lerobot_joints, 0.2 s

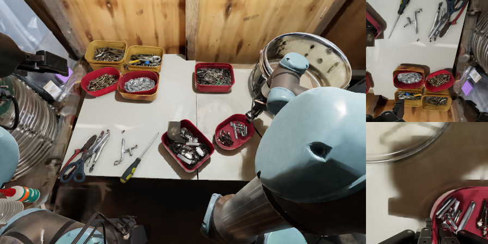R joints 64 -81 123 -124 -86 -61, 444 -299 45, -9 12 -99, -57 81 15, 9. L joints 72 -126 111 -103 -82 -15, 380 307 422, 48 -1 -88, 1 100 0, 87. Camera 74 10 762, 45 -3 -89, -2 -100 2
{"right_j1.pos": 63.9, "right_j2.pos": -80.8, "right_j3.pos": 123.0, "right_j4.pos": -124.4, "right_j5.pos": -86.0, "right_j6.pos": -61.3, "right_grip.pos": 10, "left_j1.pos": 72.0, "left_j2.pos": -125.6, "left_j3.pos": 111.1, "left_j4.pos": -103.5, "left_j5.pos": -82.1, "left_j6.pos": -15.1, "left_grip.pos": 99}

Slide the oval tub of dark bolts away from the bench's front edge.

{"right_j1.pos": 66.2, "right_j2.pos": -78.6, "right_j3.pos": 120.4, "right_j4.pos": -124.2, "right_j5.pos": -85.0, "right_j6.pos": -56.1, "right_grip.pos": 0, "left_j1.pos": 72.0, "left_j2.pos": -125.6, "left_j3.pos": 111.1, "left_j4.pos": -103.5, "left_j5.pos": -82.1, "left_j6.pos": -15.1, "left_grip.pos": 100}
